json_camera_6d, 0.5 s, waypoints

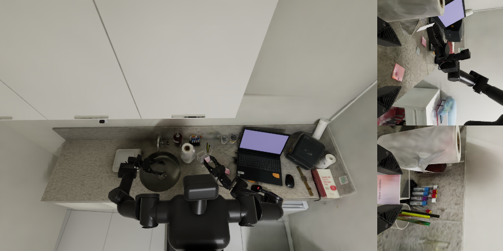R 150 266 1425, -50 -59 63, 86 -43 27, 48. L -186 329 1335, 97 25 3, -20 83 -53, 64. Camera 1460, -1 -54 -84
{"right": {"position": [0.150, 0.266, 1.425], "rotation": [-0.108, -0.682, -0.723, 0.861, -0.427, 0.275], "gripper": 0.048}, "left": {"position": [-0.186, 0.329, 1.335], "rotation": [0.158, -0.503, -0.850, -0.201, 0.826, -0.526], "gripper": 0.064}}

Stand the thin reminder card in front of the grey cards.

{"right": {"position": [0.141, 0.267, 1.460], "rotation": [-0.101, -0.674, -0.732, 0.862, -0.426, 0.274], "gripper": 0.033}, "left": {"position": [-0.186, 0.329, 1.336], "rotation": [0.159, -0.498, -0.853, -0.200, 0.829, -0.522], "gripper": 0.065}}
